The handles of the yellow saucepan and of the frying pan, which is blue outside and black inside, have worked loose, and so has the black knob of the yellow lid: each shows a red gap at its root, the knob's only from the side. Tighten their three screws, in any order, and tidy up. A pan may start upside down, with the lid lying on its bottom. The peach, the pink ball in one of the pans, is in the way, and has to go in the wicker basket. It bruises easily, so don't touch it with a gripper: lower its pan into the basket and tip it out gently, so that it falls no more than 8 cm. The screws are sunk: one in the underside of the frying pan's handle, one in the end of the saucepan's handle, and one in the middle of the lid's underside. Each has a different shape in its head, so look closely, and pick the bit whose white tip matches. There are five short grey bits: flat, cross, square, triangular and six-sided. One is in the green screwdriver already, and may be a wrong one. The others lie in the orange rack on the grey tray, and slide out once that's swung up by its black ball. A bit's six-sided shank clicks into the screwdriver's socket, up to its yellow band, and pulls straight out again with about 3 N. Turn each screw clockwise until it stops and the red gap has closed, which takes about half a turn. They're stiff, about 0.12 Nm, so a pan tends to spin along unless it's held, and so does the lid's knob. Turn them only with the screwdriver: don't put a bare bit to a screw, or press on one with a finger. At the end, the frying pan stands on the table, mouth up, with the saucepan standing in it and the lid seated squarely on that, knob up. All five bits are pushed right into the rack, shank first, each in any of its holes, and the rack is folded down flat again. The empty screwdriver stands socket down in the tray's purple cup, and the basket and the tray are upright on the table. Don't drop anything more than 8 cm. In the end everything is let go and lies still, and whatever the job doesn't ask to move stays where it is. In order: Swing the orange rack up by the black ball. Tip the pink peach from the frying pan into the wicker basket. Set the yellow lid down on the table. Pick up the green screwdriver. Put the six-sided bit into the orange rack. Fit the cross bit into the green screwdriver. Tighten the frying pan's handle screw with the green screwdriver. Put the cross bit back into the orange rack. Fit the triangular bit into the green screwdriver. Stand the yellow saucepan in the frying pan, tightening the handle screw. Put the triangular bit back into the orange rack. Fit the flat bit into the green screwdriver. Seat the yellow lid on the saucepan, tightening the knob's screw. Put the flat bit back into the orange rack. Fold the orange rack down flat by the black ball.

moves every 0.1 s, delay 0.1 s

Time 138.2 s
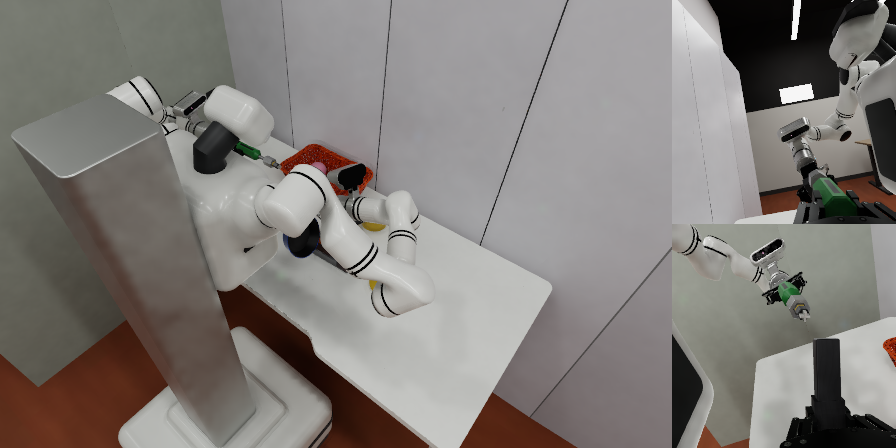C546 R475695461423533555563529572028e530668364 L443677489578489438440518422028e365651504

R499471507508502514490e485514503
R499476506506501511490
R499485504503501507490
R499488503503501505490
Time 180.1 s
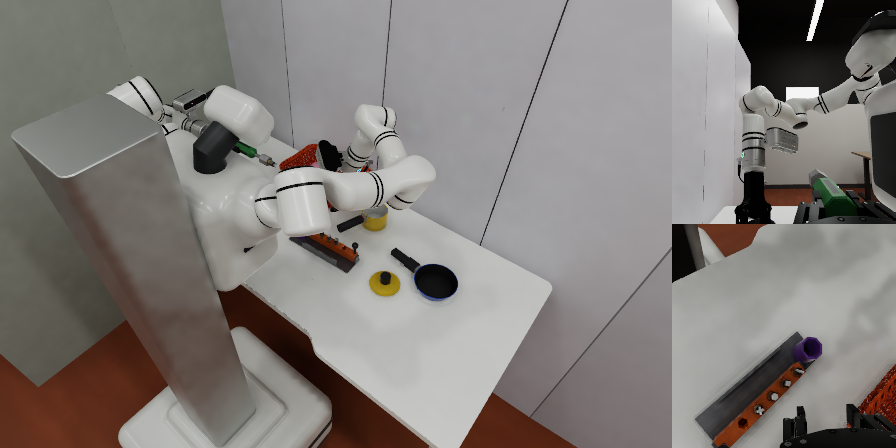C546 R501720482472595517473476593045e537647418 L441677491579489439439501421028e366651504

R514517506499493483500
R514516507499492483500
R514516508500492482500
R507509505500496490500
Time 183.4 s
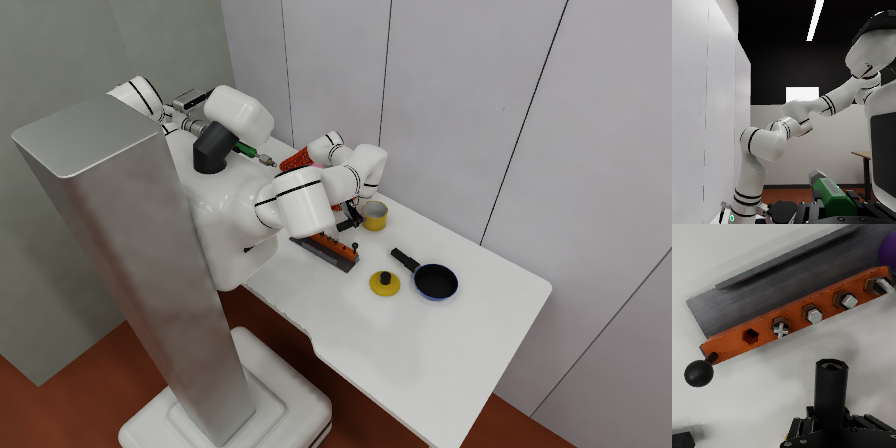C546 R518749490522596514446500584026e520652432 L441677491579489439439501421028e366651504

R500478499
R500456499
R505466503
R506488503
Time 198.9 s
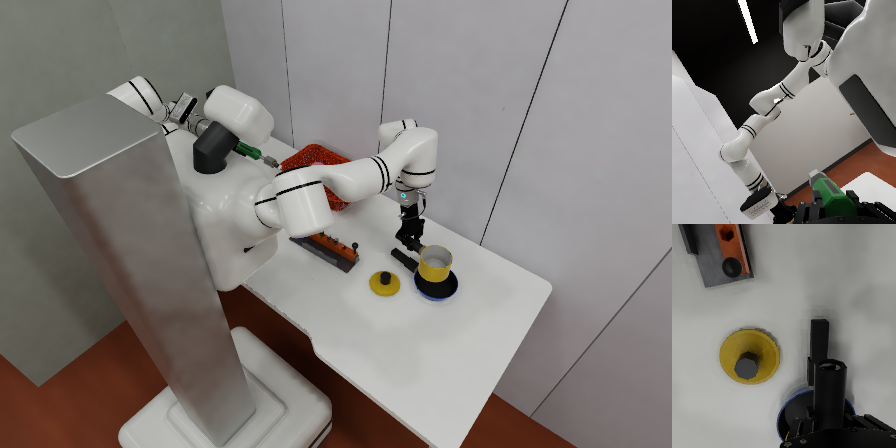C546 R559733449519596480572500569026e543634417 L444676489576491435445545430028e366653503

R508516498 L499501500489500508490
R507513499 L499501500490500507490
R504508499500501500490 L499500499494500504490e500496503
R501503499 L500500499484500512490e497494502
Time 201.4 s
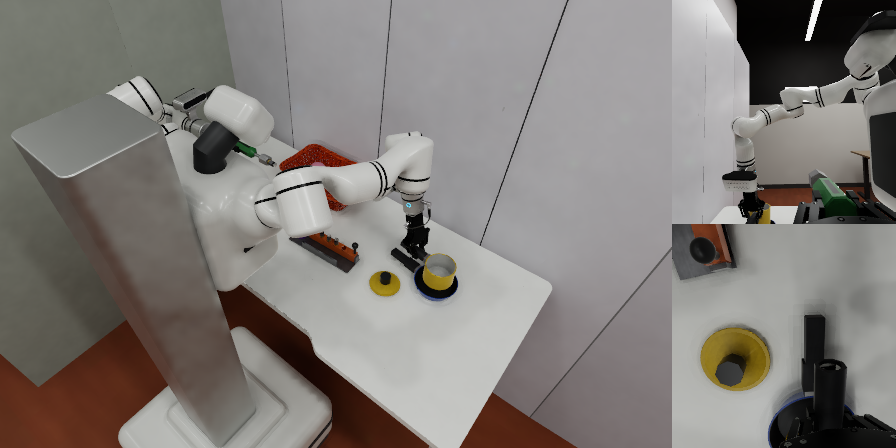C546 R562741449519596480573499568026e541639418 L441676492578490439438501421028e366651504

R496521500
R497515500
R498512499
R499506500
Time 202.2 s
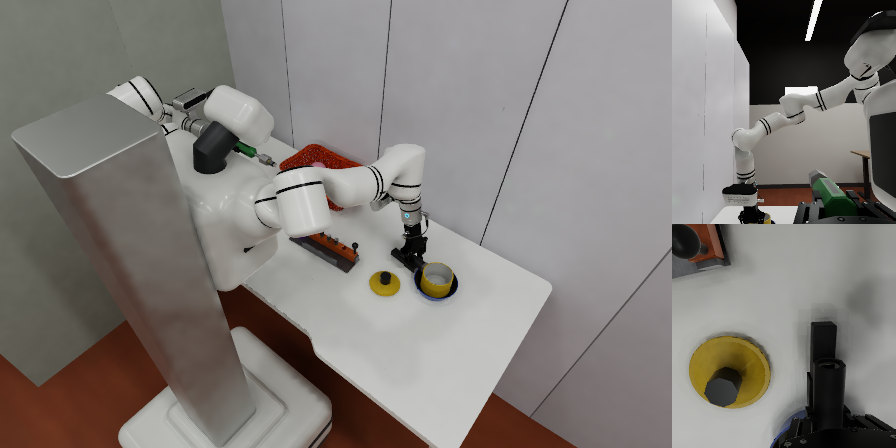C546 R562748449519596480573500568043e538643419 L441676492578490439438501421028e366651504

R498501500
R498501500
hold
hold
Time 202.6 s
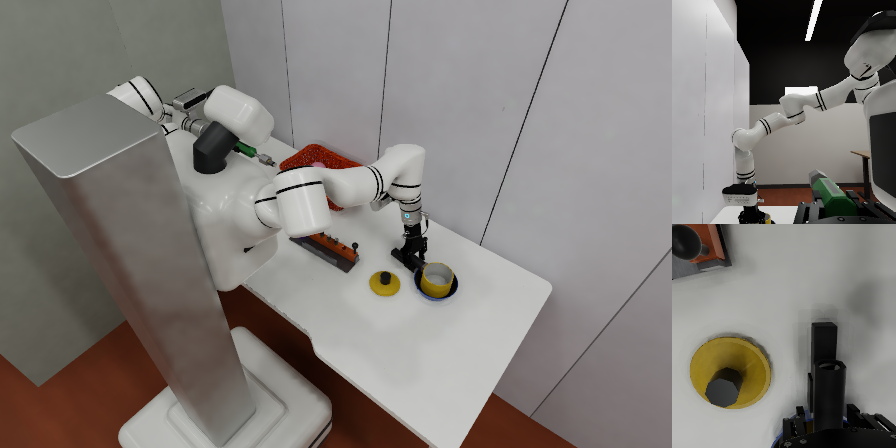C546 R561747448517596480573501568046e540640418 L441676492578490439438501421028e366651504

R495478504
R492456509501499500500
R496451512507493498488
R498458507512488498488
R500468501513487498493e524479455
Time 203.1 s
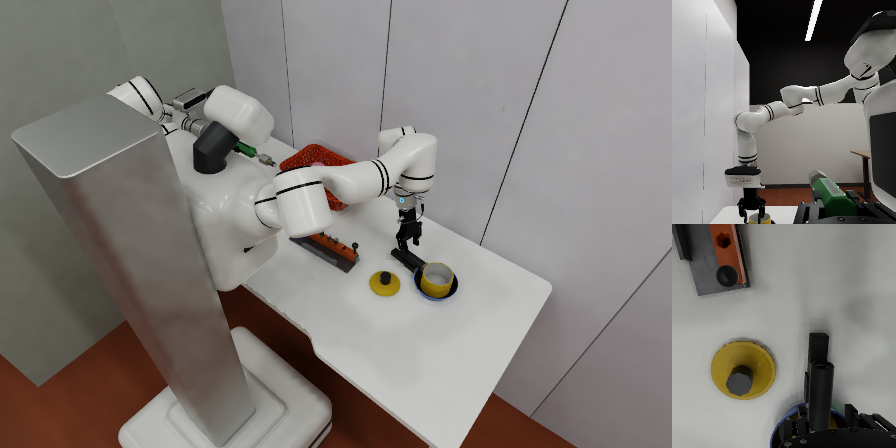C546 R556732453518598491565495576036e545633412 L441676492578490439438501421028e366651504

R504473499513488497500e518484455
R501476498512487498500
R501476499513487498500
R500476500513487498500
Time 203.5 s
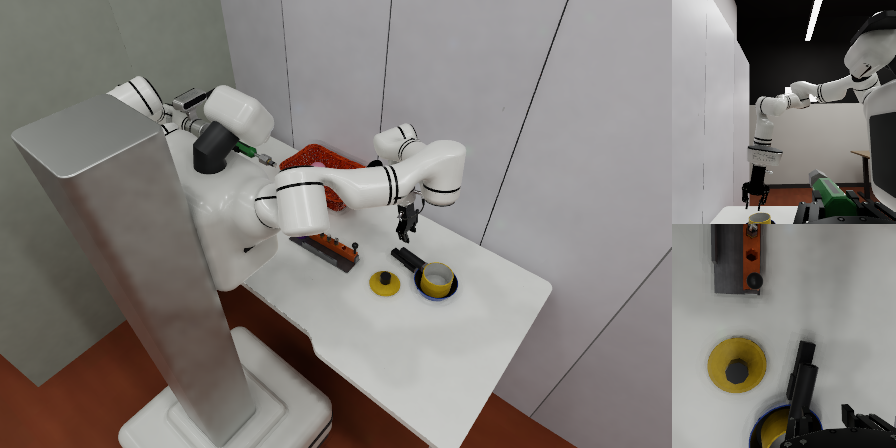C546 R554721454520597514548478585035e551625394 L441676492578490439438501421028e366651504

R500476498513488498500
R500476499513488498500
R499477498512487498500
R498477498512488498500
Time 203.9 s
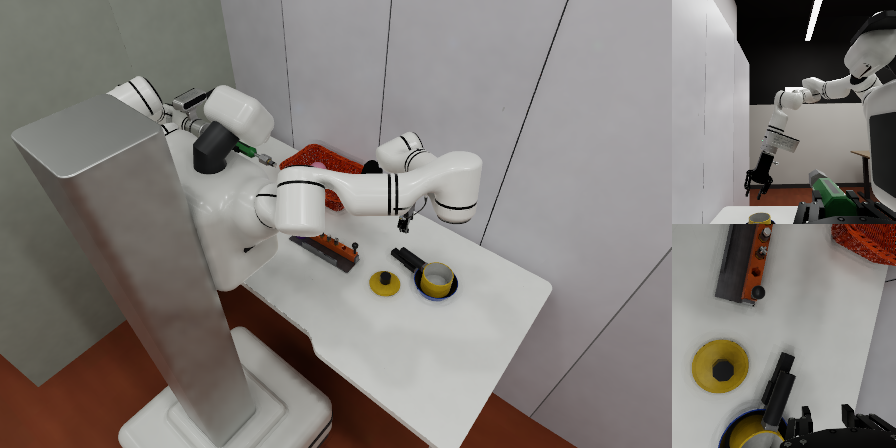C546 R552711455516592536530460587035e551618376 L441676492578490439438501421028e366651504

R496478497513488499500
R494479497513487499500e486487458
R494480497512489499500e485487463
R491483497511489500500
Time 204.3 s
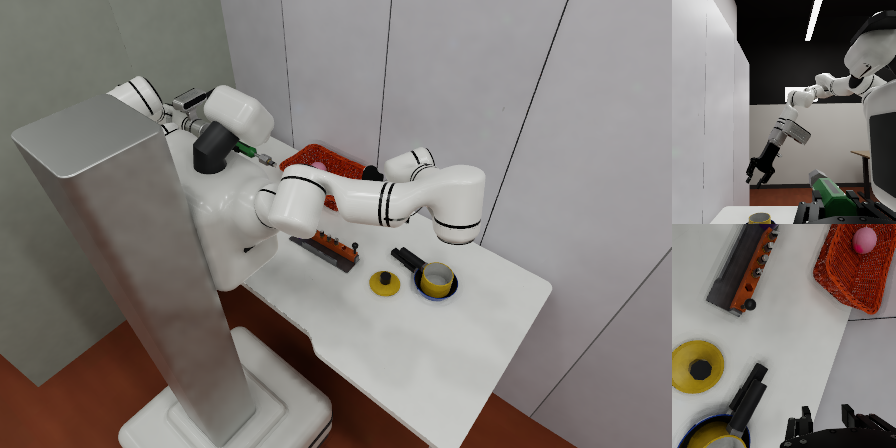C546 R548701456509582556511443581035e547612361 L441676492578490439438501421028e366651504

R489483498512488499500
R487482499513489500500
R486484498512489501500
R485486500512490502500
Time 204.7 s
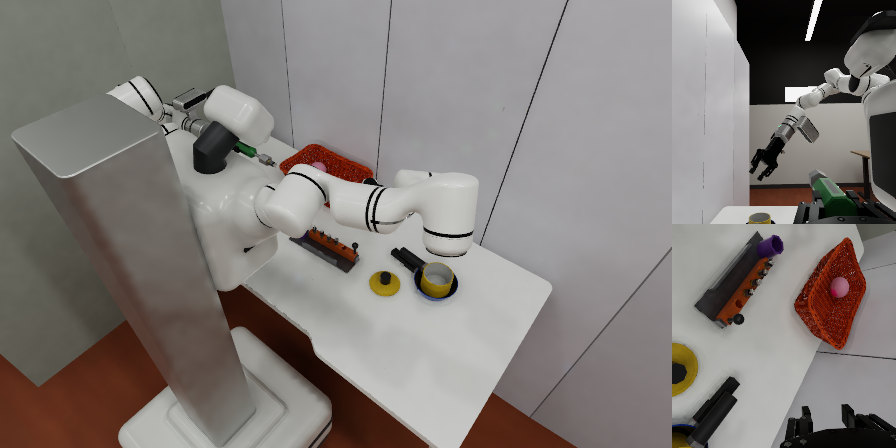C546 R542691458495568573488427567035e540613349 L441676492578490439438501421028e366651504

R480491499511491504500
R475493499511490504500
R473491502512488502500
R469492503513488502500
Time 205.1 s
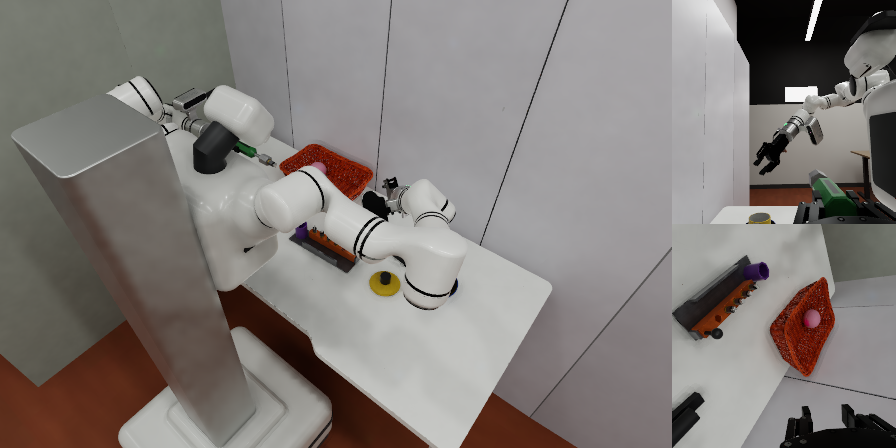C546 R533688458482556581479418553035e535627341 L441676492578490439438501421028e366651504

R467491505513488502500
R465493506512487502500
R465493507513487501500
R477495505508492501500
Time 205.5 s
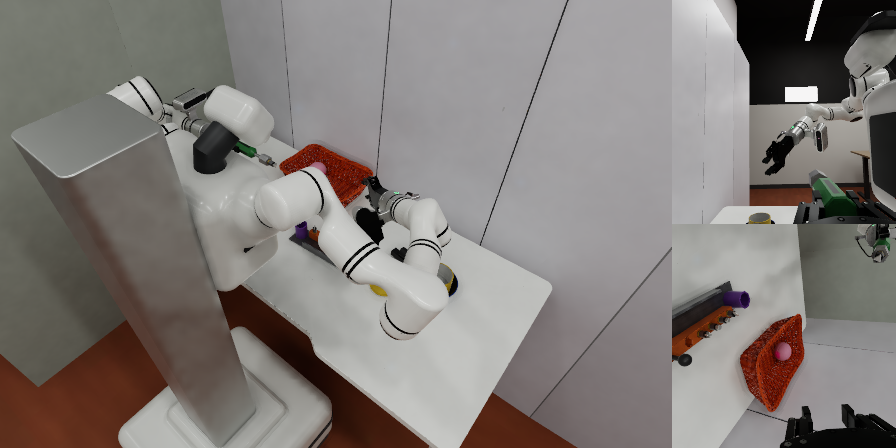C546 R518685460465540585470410531035e529644339 L441676492578490439438501421028e366651504

R477494505508493501500
R470494505511489499500
R476496504508492501500
R476495506508492501500
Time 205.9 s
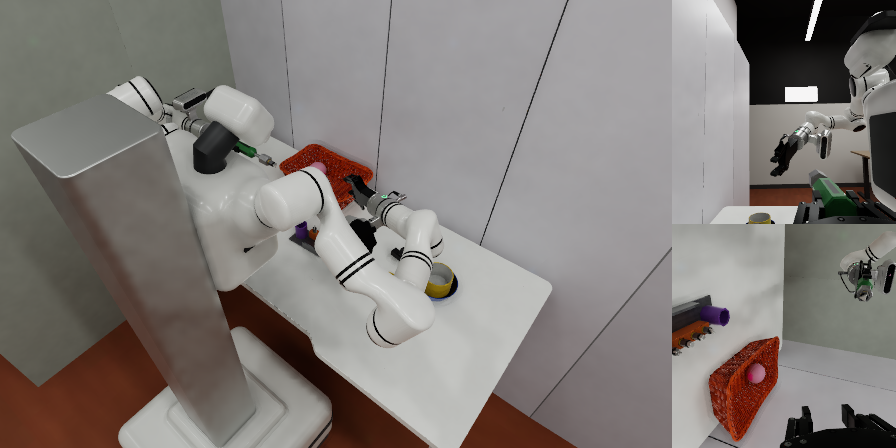C546 R510683462456531584468407518035e526653341 L441676492578490439438501421028e366651504

R469494506511488499500
R476495505507491500500
R476495505508492501500
R468494505511488500500e493525519
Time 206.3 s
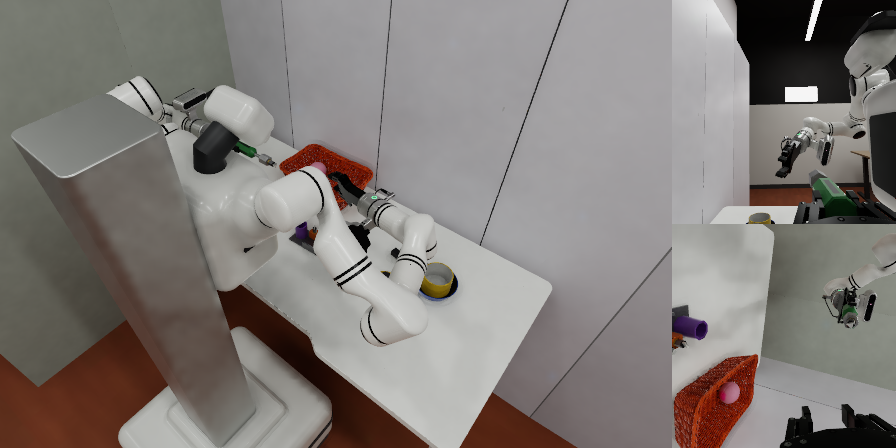C546 R497681463443520580465406498035e524661347 L441676492578490439438501421028e366651504

R475495504507491501500
R477494506508491499500
R469495505511488498500
R476495504508491500500
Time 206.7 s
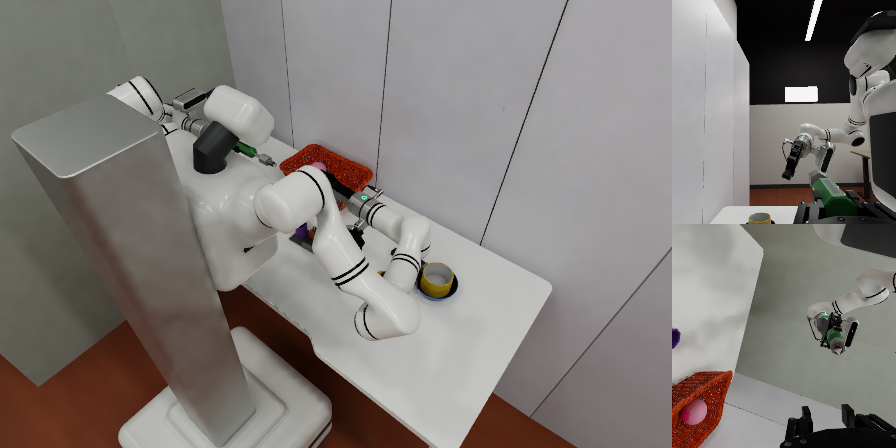C546 R488680465433512574465408483035e523668353 L441676492578490439438501421028e366651504

R477495504508492501500
R473496505509490499500
R474495504508491500500
R481496505505494500500
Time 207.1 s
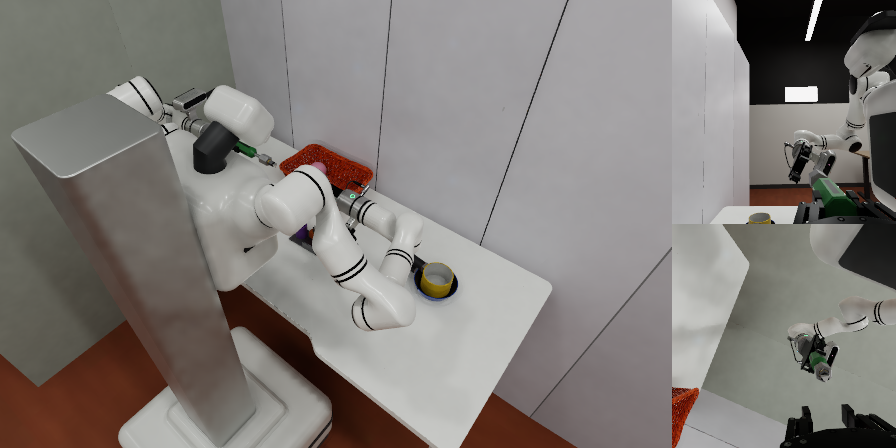C546 R478678466425504566467411468035e523672360 L441676492578490439438501421028e366651504

R484498506503496500500
R486498506503497499500
R489499505502498500500
R491499504502498500500e495506509
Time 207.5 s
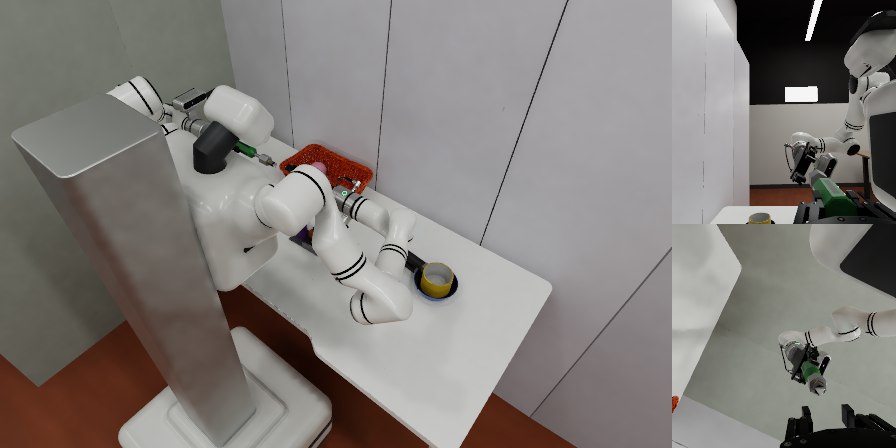C546 R472678469422501563469412464035e522675364 L441676492578490439438501421028e366651504

R492500504
R492499504501498500500
R492499503502498499500
R492499503502498499500
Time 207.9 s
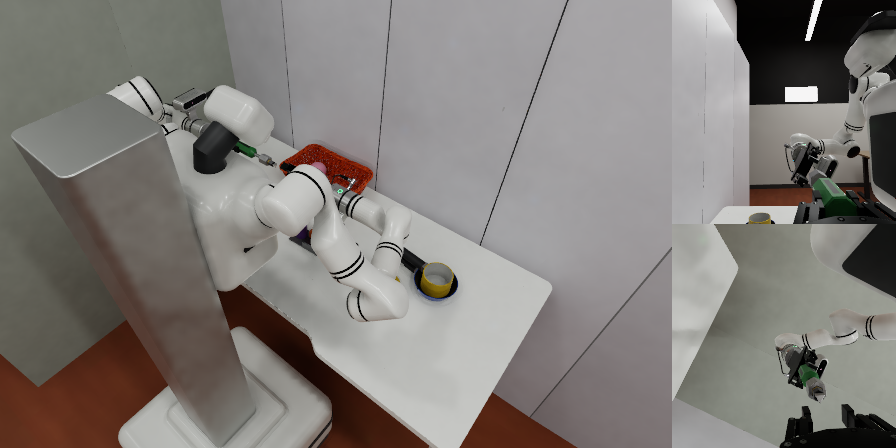C546 R470677470421500562470413461035e521676366 L441676492578490439438501421028e366651504

R494500502
R497500501
hold
hold
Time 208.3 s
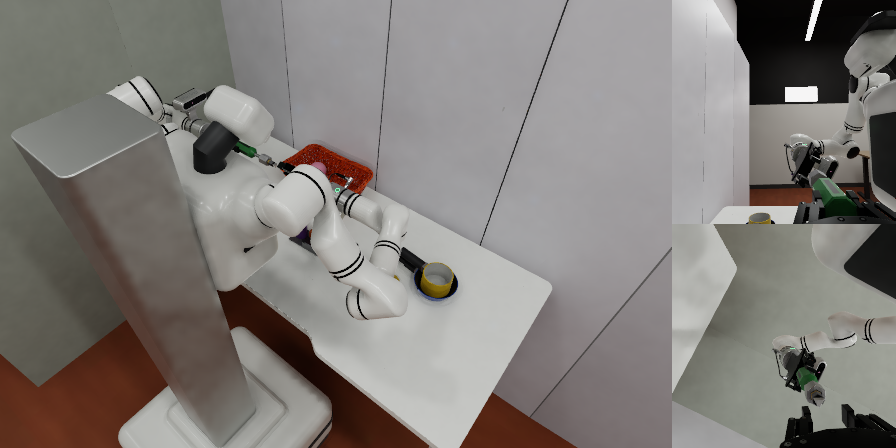C546 R469677470421500561470413461035e520677368 L441676492578490439438501421028e366651504

hold
R489501508
R478501516
R477498515
R482498513
R491499507501500500465
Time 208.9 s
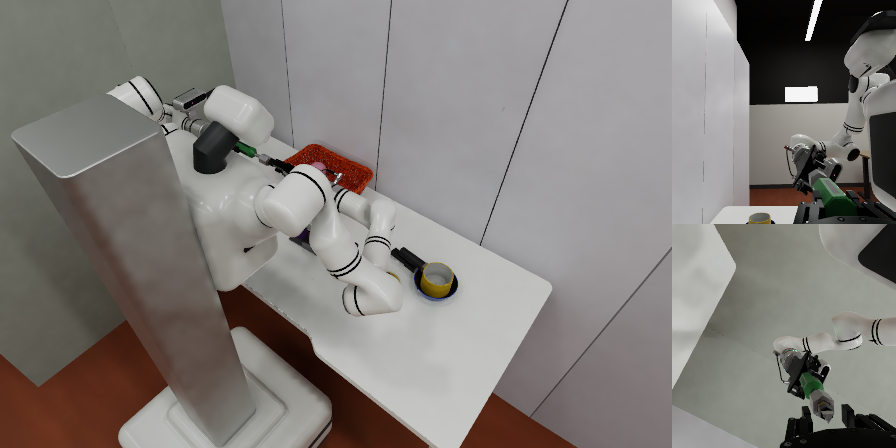C546 R461678476421500561469413461035e519679371 L441676492578490439438501421028e366651504

R497498502501500500465
R500499500500500500479
R500500500500500500490
R500500500500500500490
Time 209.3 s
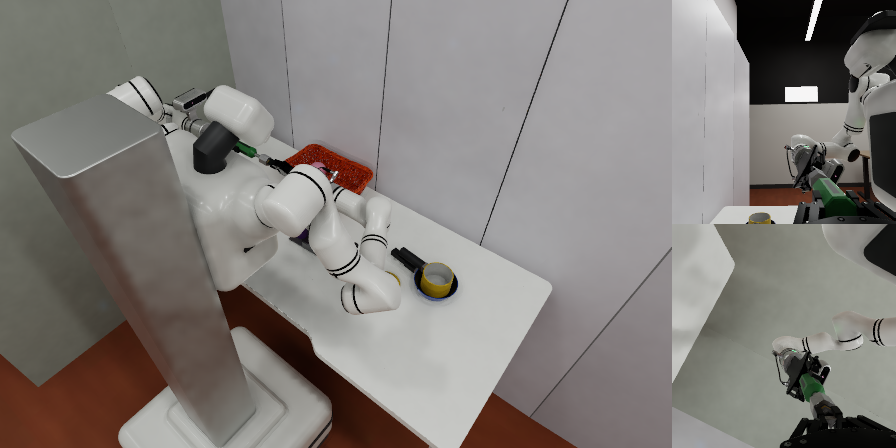C546 R460678476420500561470414460012e518679372 L441677492578490439438501421028e366651504

R500499500500500500490
R509500493
R518500487
R526502481
R529502479
R530504478499500499490
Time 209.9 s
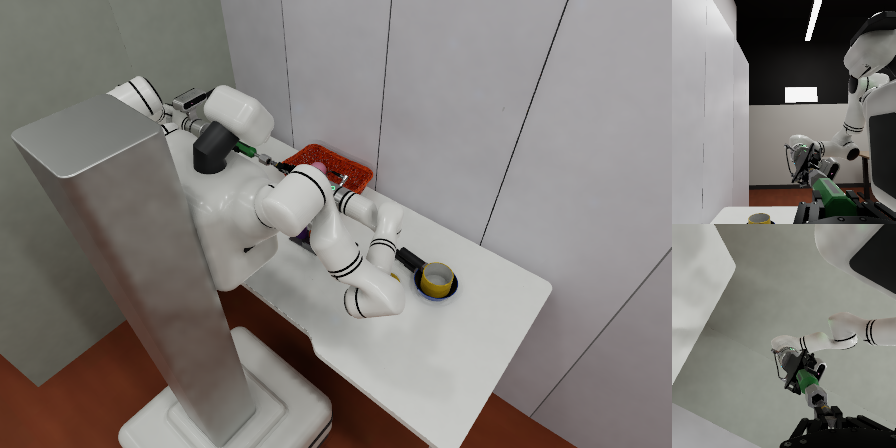C546 R469677470420499560470414459012e520677368 L440676491578489439438501421028e366651504

R518503486
R512511494498496492490e512494506
R513518496498492485490e522489516
R515520499498491482490
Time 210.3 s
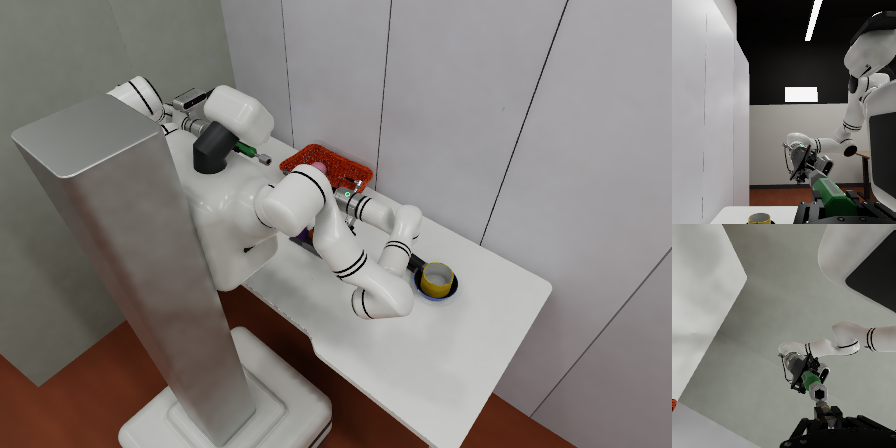C546 R476681466418509556463417459012e526673369 L441676491578489439438501421028e366651504

R513521499498491482490
R514520500498491482490
R514521499498491482490
R513521499498491482490
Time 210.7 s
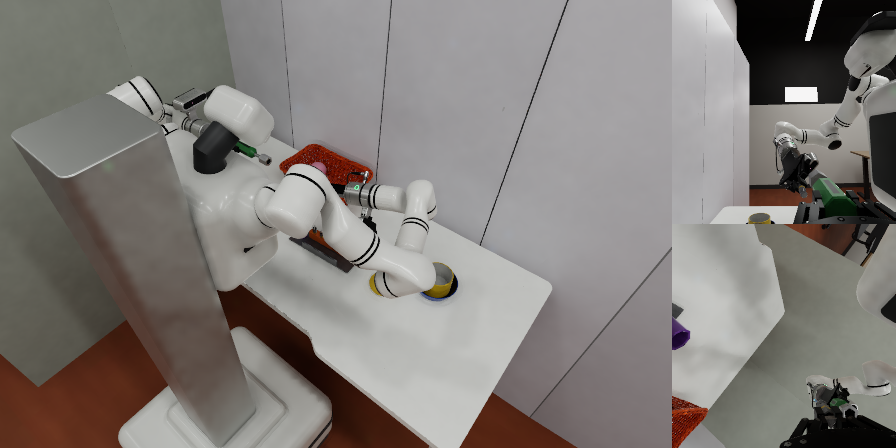C546 R481690466417532545448427456012e535666377 L441676491578489439438501421028e366651504

R513521499497491482490
R514520500498491482490
R515520500498491483490
R515520500498491483490
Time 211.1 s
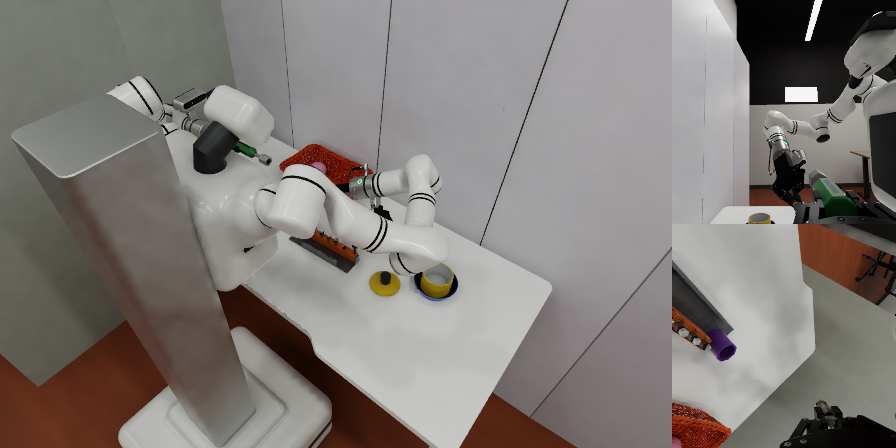C546 R487699465422554533437439451012e542659385 L441676491578489439438501421028e366651504

R514519500498491482490
R514519500498491482490
R514519500498491482490
R514519501498491482490
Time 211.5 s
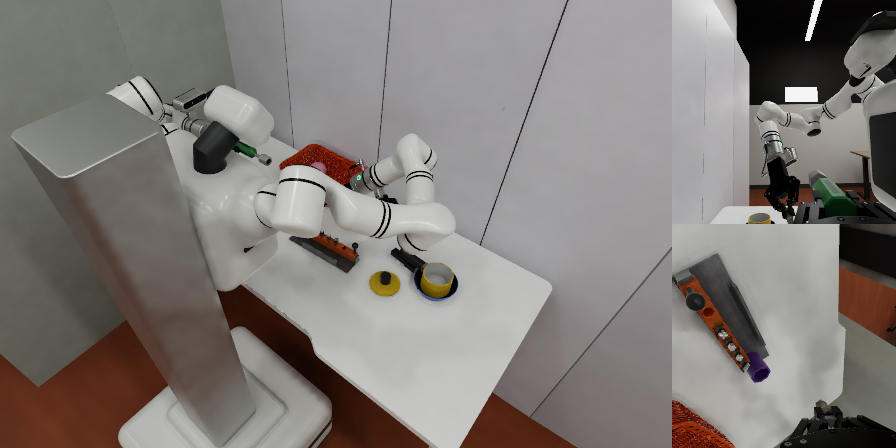C546 R492708465435573522430455444012e545653394 L441676491578489439438501421028e366651504

R514519501498491482490
R515519500498491483490
R514518500498490483490e496495522
R513518501498490483490e494496523
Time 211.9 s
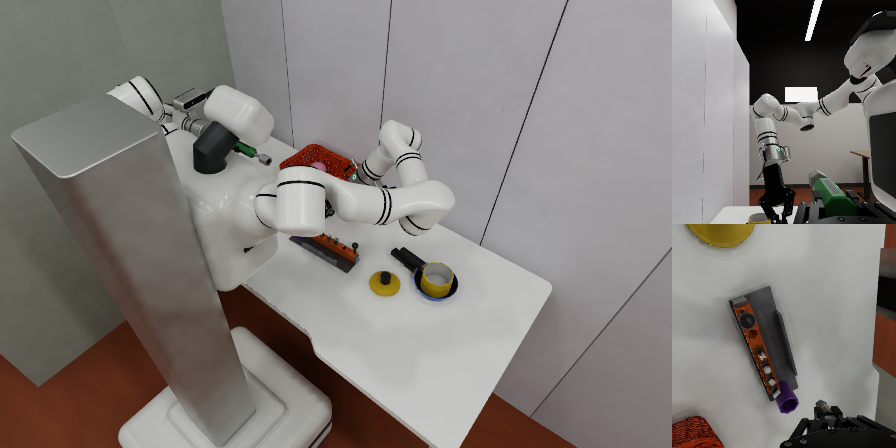C546 R499716465454588512428471436012e545649402 L441676491578489439438501421028e366651504

R511519501498491483490
R512519501498491483490
R512518501498490483490
R512518501498491483490
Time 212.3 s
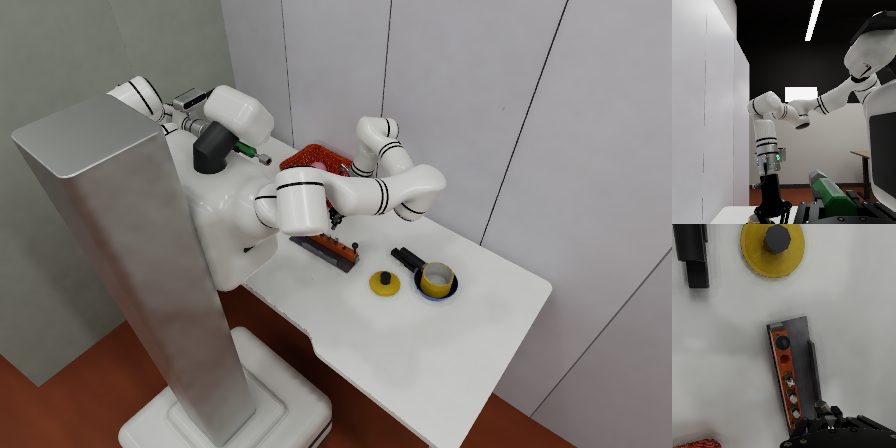C546 R504725465476597504432486428012e542647411 L441676491578489439438501421028e366651504

R511517502499491484490
R506510502499494490490
R503509501500497494490
R504511500500498495490
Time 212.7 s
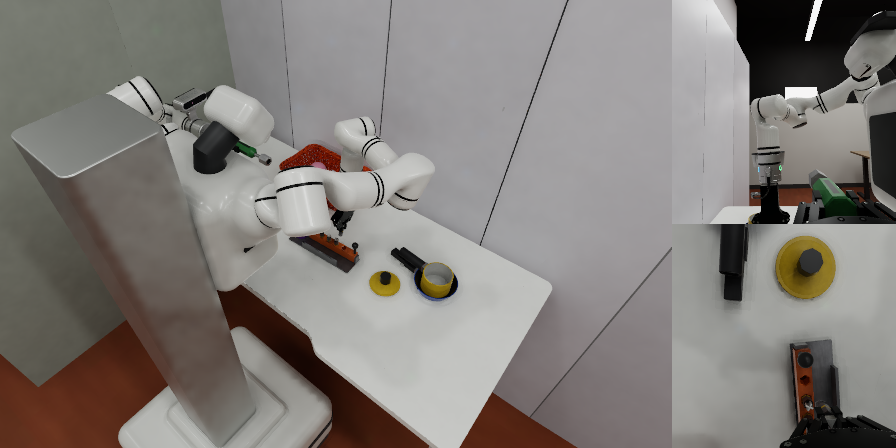C546 R508731465493600501437497422012e539647417 L441676491578489439438501421028e366651504

R502511500499498497490
R501509500499498498490
R501507501500498497490
R502507500500499497490
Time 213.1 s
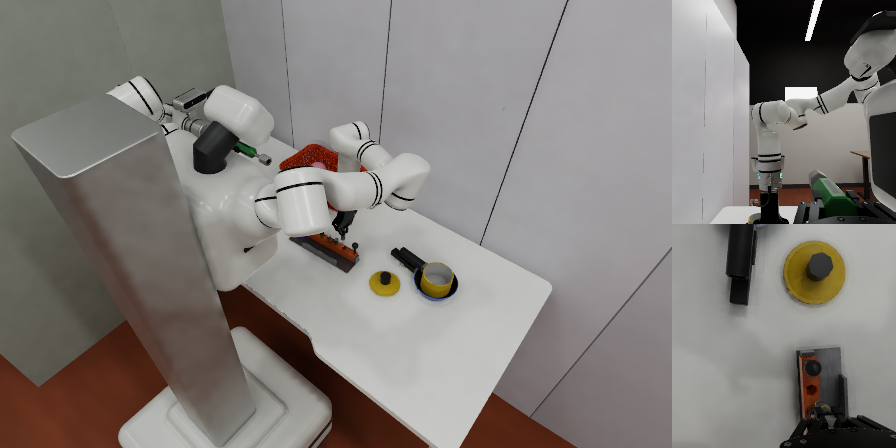C546 R509734465497600500439498421012e537648418 L441676491578489439438501421028e366651504

R502507500500499498490
R501507500500499498490
R501505500
R500502500
